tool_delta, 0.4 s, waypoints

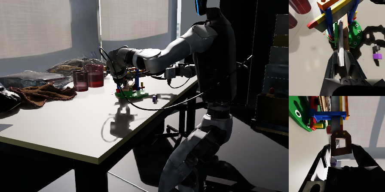R 41 213 1291, -98 0 21, 0 -100 1, 52. L -92 246 1104, 8 70 71, 99 0 -12, 13. Camera 312, 0 26 97, 100 0 0

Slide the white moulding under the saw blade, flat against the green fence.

R499500500500499499460 L504497513500498500487
